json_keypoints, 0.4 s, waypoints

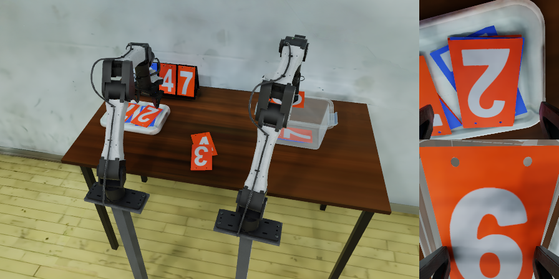R 455 -282 206, 26 -3 -96, 96 7 26, 74. L 443 293 81, -1 0 -100, -19 -98 1, 97. Camera -619 -273 943, 71 19 -68, 26 -97 0
{"right": {"points": [424.0, -279.2, 321.6, 410.3, -285.7, 193.7, 500.6, -279.0, 218.0]}, "left": {"points": [445.0, 293.1, 201.2, 432.3, 235.6, 81.5, 454.4, 350.0, 81.0]}}

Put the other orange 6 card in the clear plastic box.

{"right": {"points": [451.3, -327.8, 291.6, 433.7, -335.4, 164.7, 522.3, -331.7, 184.7]}, "left": {"points": [445.1, 293.0, 201.1, 432.4, 235.4, 81.4, 454.5, 350.1, 80.8]}}
